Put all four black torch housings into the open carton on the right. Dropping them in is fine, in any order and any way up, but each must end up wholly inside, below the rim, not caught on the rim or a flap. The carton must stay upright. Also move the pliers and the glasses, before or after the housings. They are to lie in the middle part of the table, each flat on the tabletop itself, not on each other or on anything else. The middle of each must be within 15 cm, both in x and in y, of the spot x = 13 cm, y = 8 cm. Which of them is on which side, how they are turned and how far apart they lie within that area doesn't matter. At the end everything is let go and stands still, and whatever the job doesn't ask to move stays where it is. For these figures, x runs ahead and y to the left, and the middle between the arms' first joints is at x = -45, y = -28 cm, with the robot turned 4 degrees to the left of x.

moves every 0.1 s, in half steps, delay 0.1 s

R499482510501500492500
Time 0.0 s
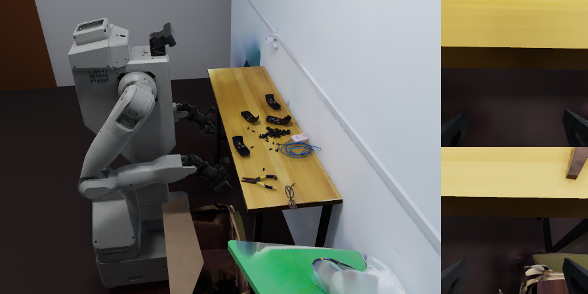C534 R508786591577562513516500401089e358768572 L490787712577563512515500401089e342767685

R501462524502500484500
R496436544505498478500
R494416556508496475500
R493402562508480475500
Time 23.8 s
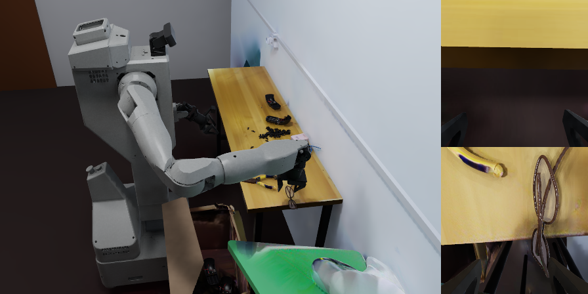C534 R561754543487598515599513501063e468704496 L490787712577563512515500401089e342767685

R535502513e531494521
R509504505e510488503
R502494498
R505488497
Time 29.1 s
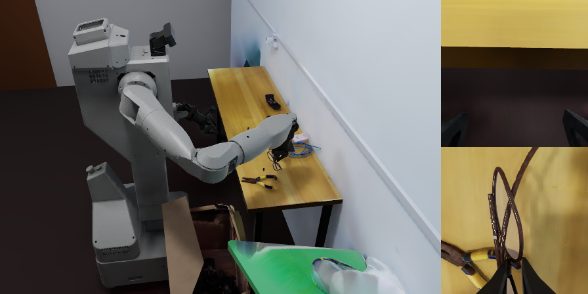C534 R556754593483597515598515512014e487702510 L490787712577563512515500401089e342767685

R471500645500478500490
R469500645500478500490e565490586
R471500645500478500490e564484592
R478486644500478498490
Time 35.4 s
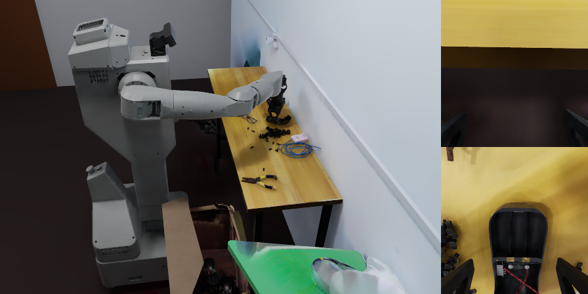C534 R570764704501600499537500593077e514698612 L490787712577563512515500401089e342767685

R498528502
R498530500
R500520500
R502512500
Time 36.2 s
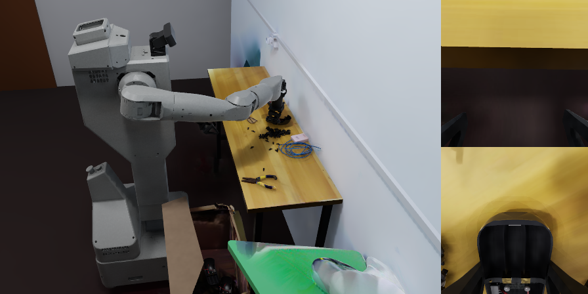C534 R570769704500600500537500593053e513703613 L490787712577563512515500401089e342767685

R500502498500500500460
R500502498500500500460
R499484496
R497466494
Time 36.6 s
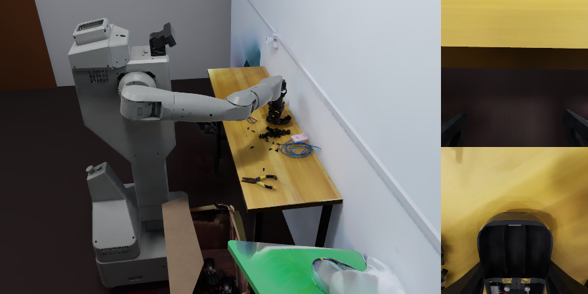C534 R570769704500600500537500593053e513703612 L490787712577563512515500401089e342767685

R493442493
R497422490
R502428488
R501446490
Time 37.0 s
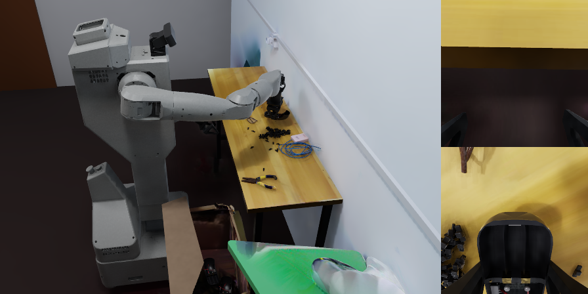C534 R567760703500600499536501593053e514699609 L490787712577563512515500401089e342767685

R501474492
R499492496
hold
hold
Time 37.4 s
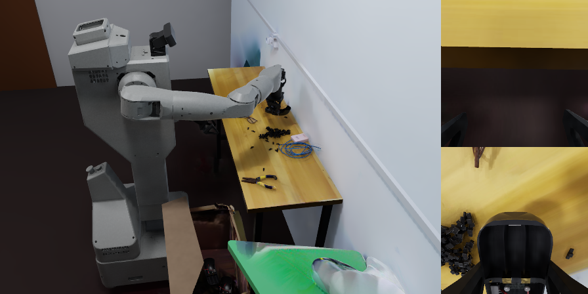C534 R568754703501600500536500593053e516696607 L490787712577563512515500401089e342767685

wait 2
R491498477
R480496459500504500490
R469494431500508500490
R465494416500512500490
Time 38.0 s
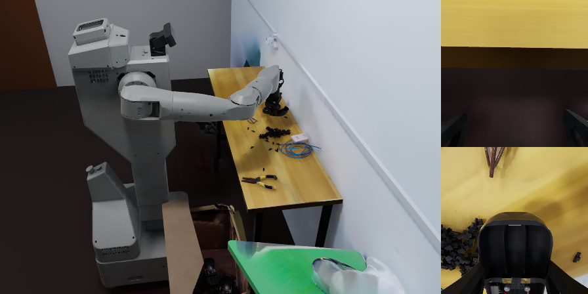C534 R563754699501600500537500593053e517696600 L490787712577563512515500401089e342767685

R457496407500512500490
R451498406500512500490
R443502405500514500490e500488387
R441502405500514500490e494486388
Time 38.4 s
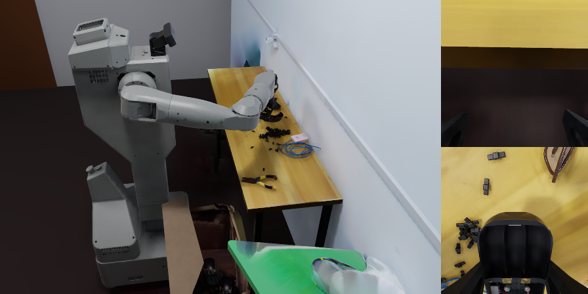C534 R553753682500600500545500589053e518696579 L490787712577563512515500401089e342767685

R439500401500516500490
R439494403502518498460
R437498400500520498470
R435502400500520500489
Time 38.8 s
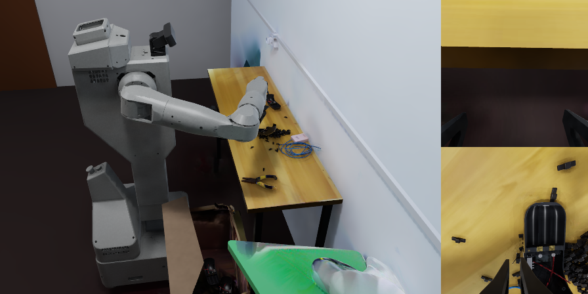C534 R540753663500600500556500583005e516695559 L490787712577563512515500401089e342767685

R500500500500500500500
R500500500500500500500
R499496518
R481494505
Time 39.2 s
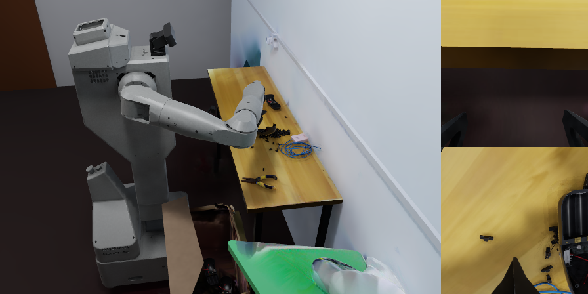C534 R536754656500600500560500580000e513695550 L490787712577563512515500401089e342767685

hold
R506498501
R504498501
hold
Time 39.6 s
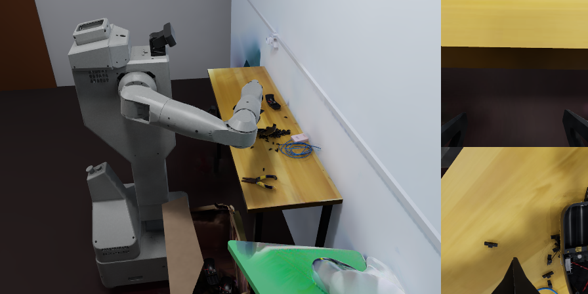C534 R534754656500600500560500580000e513695551 L490787712577563512515500401089e342767685

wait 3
R510498518496500499519
R521496537492500499519
R530494557486498496538
R524494570482496496525
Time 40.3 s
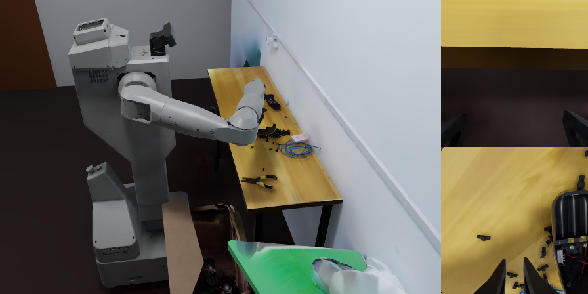C534 R538753657500600497562502579017e514694553 L490787712577563512515500401089e342767685

R524494570480494497536
R527492568482494497525e519462608
R524492560486496496529e512466589
R521490553490496497518
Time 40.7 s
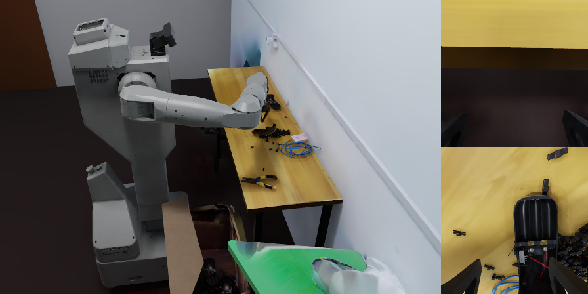C534 R545752670503599483561512579067e519689573 L490787712577563512515500401089e342767685

R509492534496496499509
R500500514
R496504499
R498504498
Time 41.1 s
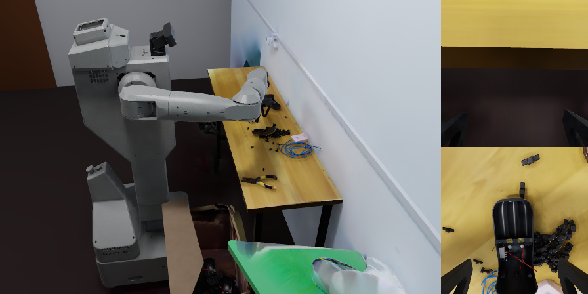C534 R547750676504598481560513579080e520686582 L490787712577563512515500401089e342767685

R498504498
R498504498
hold
hold
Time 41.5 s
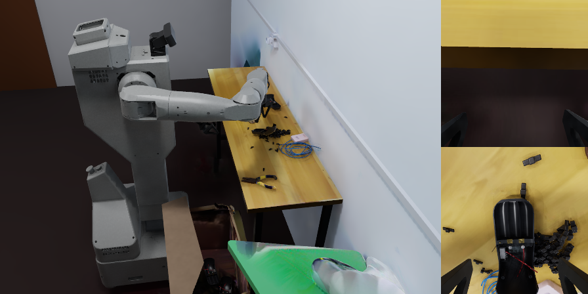C534 R546751676504598481559513579080e520686582 L490787712577563512515500401089e342767685

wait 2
R501516496498496502500
R499534494498492502500
R497552492498492502494
R495560489498494502494
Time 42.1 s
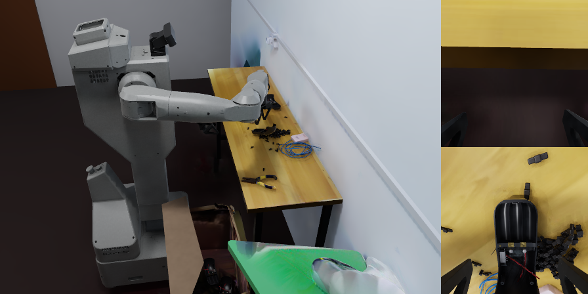C534 R547755675504598479557515581079e519688582 L490787712577563512515500401089e342767685

R497554490
R501546490
R503532494
R503524496e495530495
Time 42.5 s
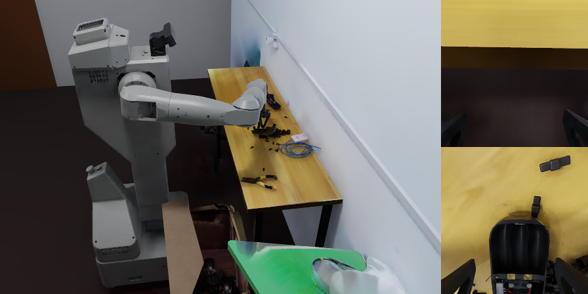C534 R546764673503598478555516582074e519693581 L490787712577563512515500401089e342767685

R502516498e495528495
R498514498
R498510498500500500460
R500500500500500500460
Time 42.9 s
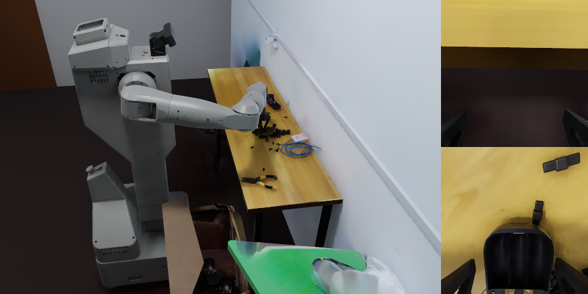C534 R546768672503598479555516582067e518697580 L490787712577563512515500401089e342767685

R502498502500500500460
R502498502500500500460
R502498502500500500460
R500498502500500500460
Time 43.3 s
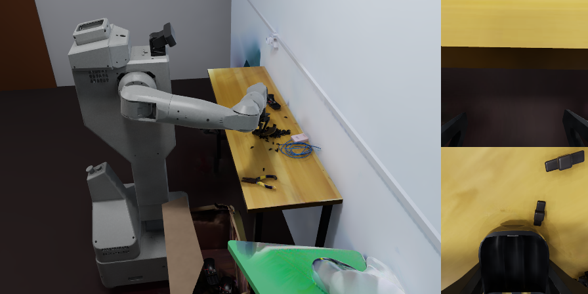C534 R546769672503598478555516582053e518697580 L490787712577563512515500401089e342767685

R496480499
R494462497
R492438497
R493424495
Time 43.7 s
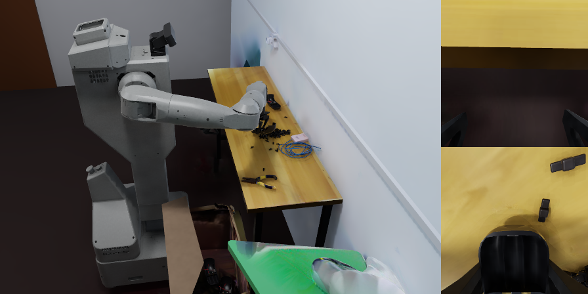C534 R545765672503597478554517582053e518695580 L490787712577563512515500401089e342767685

R495434493
R497450494
R499476496
R496494497
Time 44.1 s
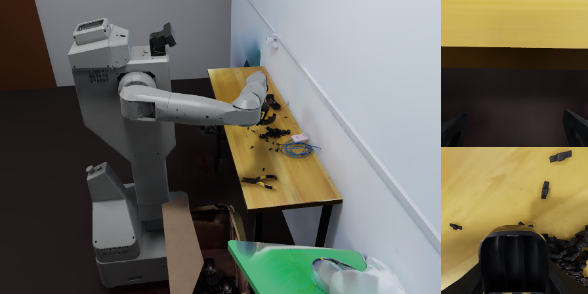C534 R545753671504598478554516582053e519689577 L490787712577563512515500401089e342767685

hold
R498502500
hold
R498504500
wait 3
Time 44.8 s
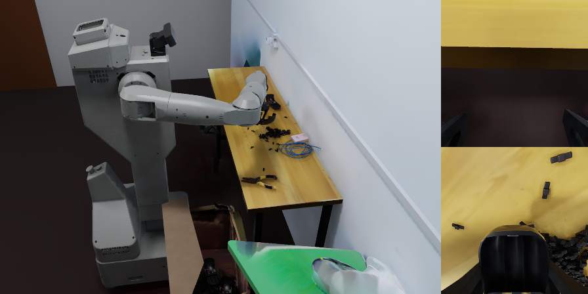C534 R544752671504598478554516582053e519689577 L490787712577563512515500401089e342767685

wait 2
R491496481502502498490
R479494461
R464494428502508500490
R456496409502512500490
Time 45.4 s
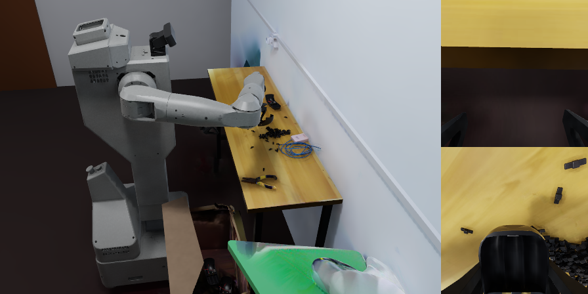C534 R540752667503598480555515582053e519689571 L490787712577563512515500401089e342767685

R445496399504514501490e481480390
R440498397504516501490e473480387
R437496400504518499490
R437496404506518499490
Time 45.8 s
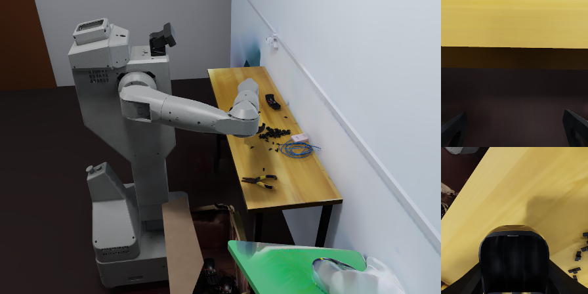C534 R528753648500598481564514576053e514687551 L490787712577563512515500401089e342767685

R436502406506518499490
R438504406504520499490
R440506409504520499490
R444506413506520499490
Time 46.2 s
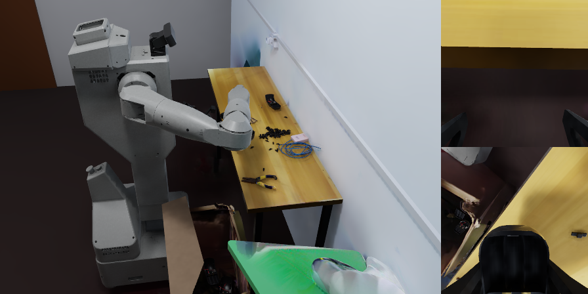C534 R515752631499599485573511567053e506687531 L490787712577563512515500401089e342767685

R448508414506518499490
R451512414504518499490
R455514417504518499490
R459516419504518499490e413528415
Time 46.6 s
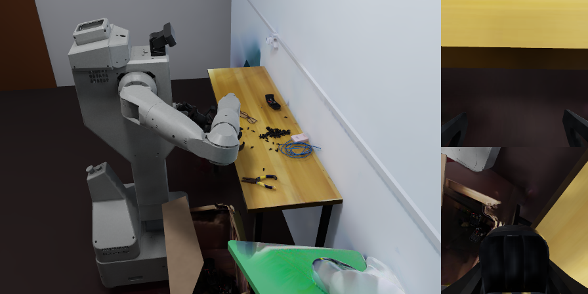C534 R505754616498599489580509559053e495689516 L490787712577563512515500401089e342767685

R463520420504518499490e408532418
R461526420504518499490
R459532416504518501490
R467530417502518498490
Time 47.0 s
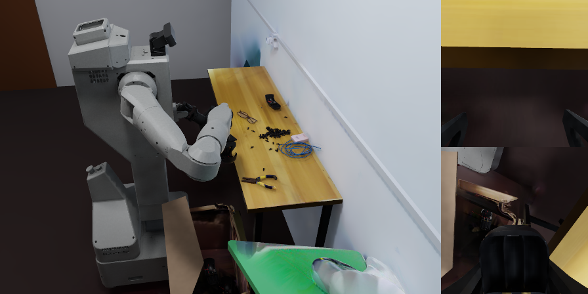C534 R497758600498600493587506549053e477693499 L490787712577563512515500401089e342767685

R471532417502516498490e388510436
R473536417504516499490e385506441
R472546411504516499490e377496442
R468558395504518501490e367480443
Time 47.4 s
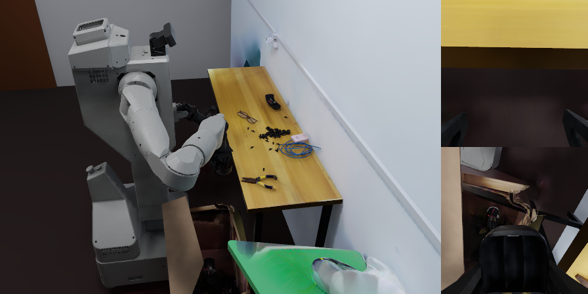C534 R493763588500600496592502540053e459693488 L490787712577563512515500401089e342767685

R471568377502522500490e358464446
R476576369502522500490e365454455
R481576374502518500490e385452468
R485574379502516500490e406454477
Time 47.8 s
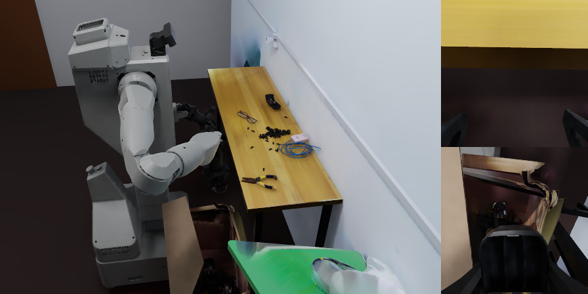C534 R490774570501600499595499531053e439689481 L490787712577563512515500401089e342767685

R487554409500512502490
R490536442500508502490
R501514482502502500527
R501504494500500500527
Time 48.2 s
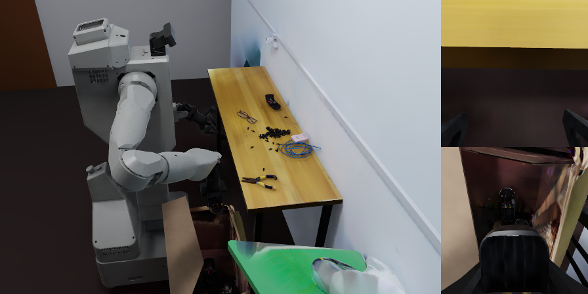C534 R488783554500600499597500523053e426683478 L490787712577563512515500401089e342767685

R500500500500498500524
R500500500500498500506
hold
hold
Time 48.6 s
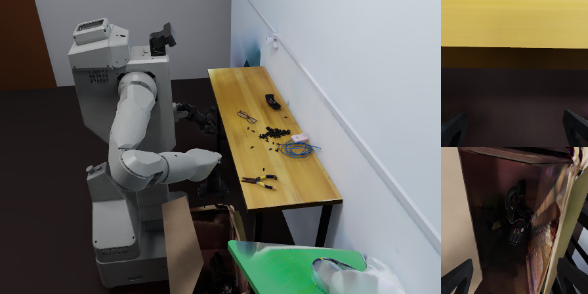C534 R488784554501600499597500523079e426683478 L490787712577563512515500401089e342767685

hold
hold
hold
hold
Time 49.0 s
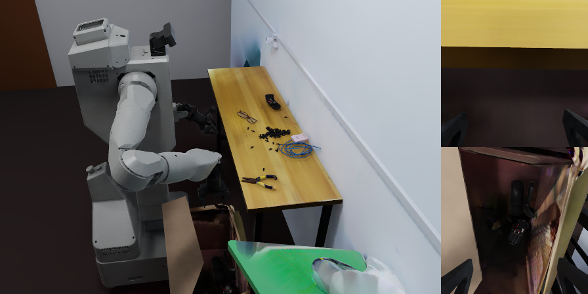C534 R488784554501600499597500524079e426683478 L490787712577563512515500401089e342767685

R505478507
R508456515
R524422530500498498495
R535402537500494498495
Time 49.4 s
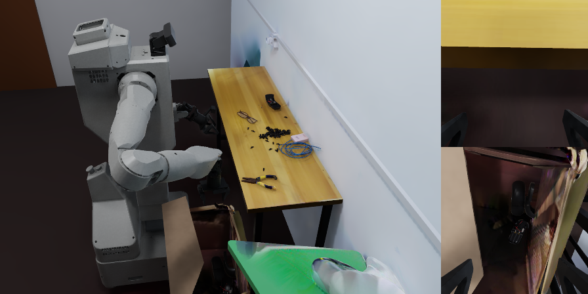C534 R489778555499600499597501525078e427683478 L490787712577563512515500401089e342767685

R550406545501470496494
R560418549503448496500
R567442552502436498500
R572458545502436498500
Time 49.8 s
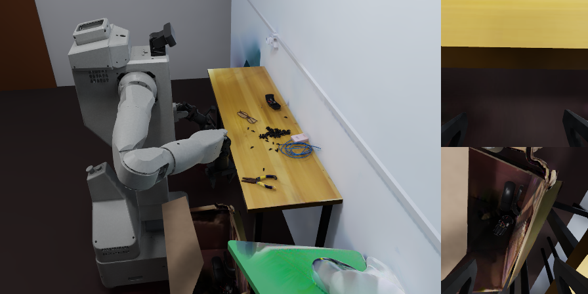C534 R496762562499600498590501543072e432684479 L490787712577563512515500401089e342767685

R579474541502436498494
R577482541502436498494
R583490542502436498495
R587494543500436498500
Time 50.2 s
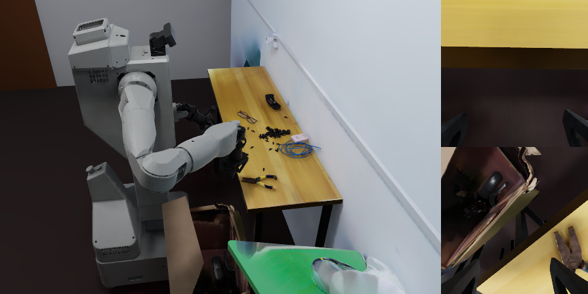C534 R512756569499600499557501582065e448690483 L490787712577563512515500401089e342767685

R578498537500446498500e570542536
R566500536502456498500e558538532
R547514527502472502500e544530528
R534526517499492504500
